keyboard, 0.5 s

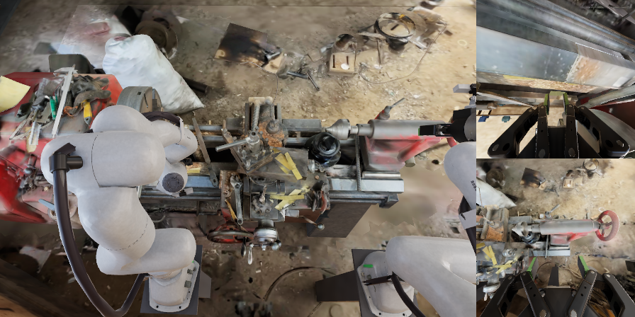R 575 725 454, 2 86 51, 100 -2 -2, 88. L -283 1096 539, -19 79 59, -95 0 -32, 34. Camera 1129, -1 89 45, 100 2 0

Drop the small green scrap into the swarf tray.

L> d59 r23 w14 k6 e1 l6 x34
